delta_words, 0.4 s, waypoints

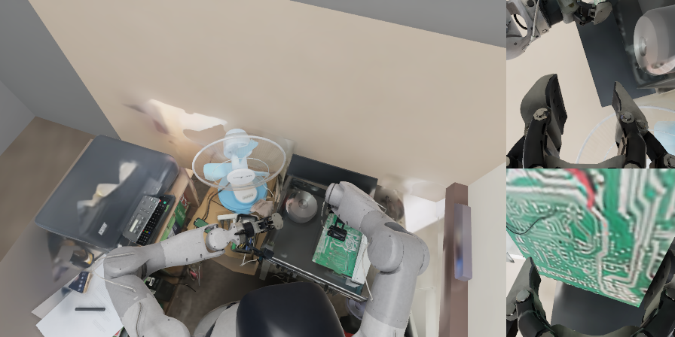R 391 1163 418, 28 96 8, -87 22 45, 110. L 115 1081 361, 93 17 33, -23 96 15, 49. Camera 1293, 1 88 48, 100 -2 0

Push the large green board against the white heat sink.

R right 12 near 6 cw 3 L right 1 up 1 tipaway 0 open 1
